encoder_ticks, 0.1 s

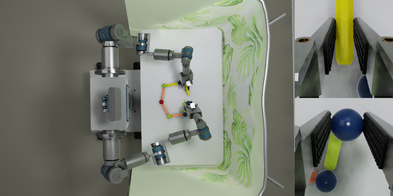R joints 154 -101 -104 -45 29 104 -74, 500 -15 77, -4 34 -94, 99 14 1, 33. L joints 49 91 97 70 -30 -97 -122, 498 89 21, 16 -45 -88, -95 -32 0, 18. Camera 163 26 1991, 2 0 -100, 100 -2 2
3801,905,863,1539,2377,3227,1210,33,2608,3078,3153,2849,1707,949,654,18

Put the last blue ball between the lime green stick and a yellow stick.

3810,889,858,1570,2371,3205,1214,23,2616,3081,3155,2863,1709,946,649,11
